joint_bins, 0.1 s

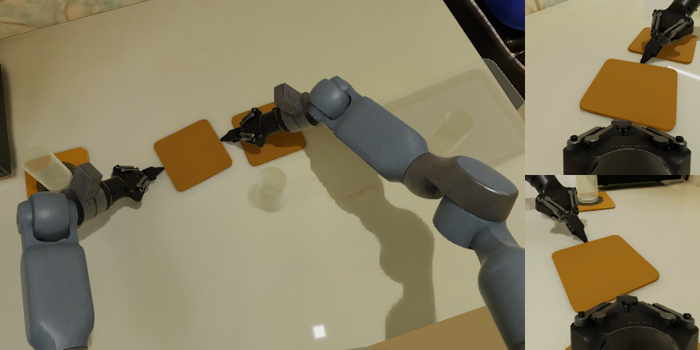R joints -6 79 -37 33 28 2 -51, 632 77 8, 16 79 -59, 98 -19 1, 0. L joints 42 -62 -26 -67 6 13 63, 583 232 8, 47 -63 -62, -81 -59 -1, 0. Camera 128 82 976, 38 -8 -92, -20 -98 0

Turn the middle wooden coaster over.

128 128 128 130 128 126 129 0 128 128 128 127 128 129 128 0
